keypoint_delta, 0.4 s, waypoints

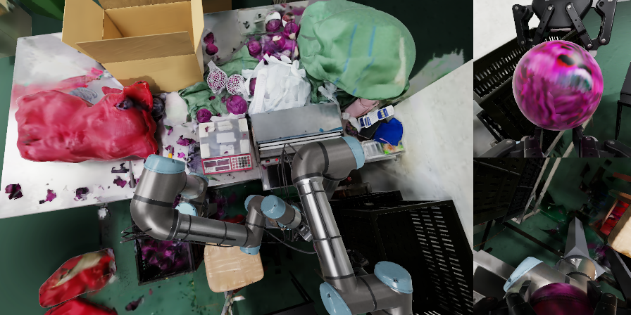R 398 856 -214, -9 92 37, -78 17 -60, 71. L 333 880 -136, 70 59 -39, -63 27 -72, 40. Camera 1198, -1 98 22, 100 1 0

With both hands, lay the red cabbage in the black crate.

R535500495491505493505502489 L527507481514491507503495506
